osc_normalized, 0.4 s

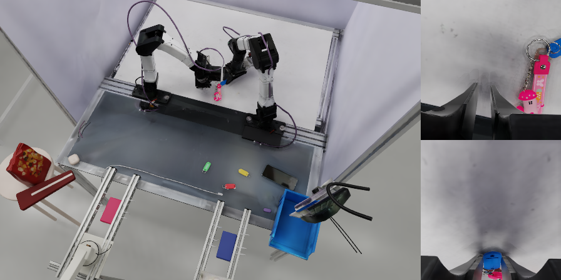R 207 -49 14, -15 12 -98, -67 -75 1, 21. L 113 50 35, 47 10 -88, 30 -95 5, 15. Camera -797 -288 1351, 42 14 -89, 30 -95 -1

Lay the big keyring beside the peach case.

[0.000, 0.000, 0.000, 0.000, 0.000, 0.000, 1.00, 0.080, -0.080, -0.005, 0.039, -0.057, -0.002, 0.63]
